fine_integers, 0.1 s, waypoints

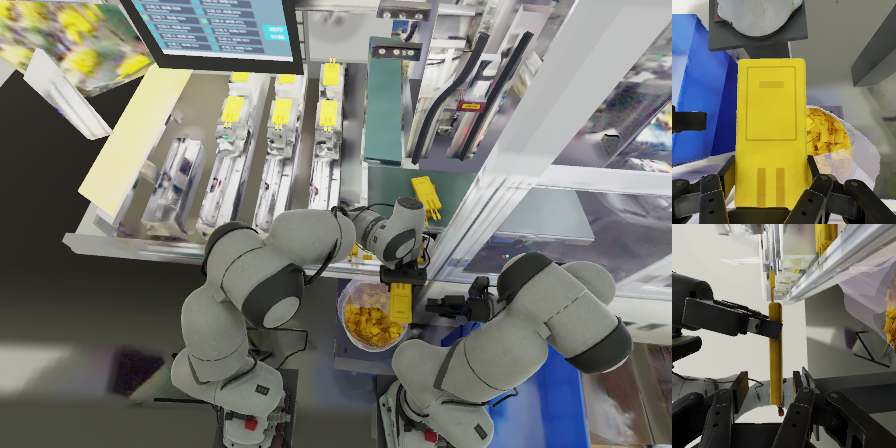R 264 -287 179, 8 99 -11, -5 -10 -99, 48. L 314 -202 164, -32 -8 -94, 7 99 -11, 69. Camera -86 3 1206, 52 2 -85, 6 -100 2
26367,-28736,17903,-16746,1027,-236,4818,31447,-20150,16353,-1220,-28150,1352,6917

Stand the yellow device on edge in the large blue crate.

26176,-28849,17667,-16664,970,-164,4799,31304,-19976,16544,-1152,-28165,1339,2894
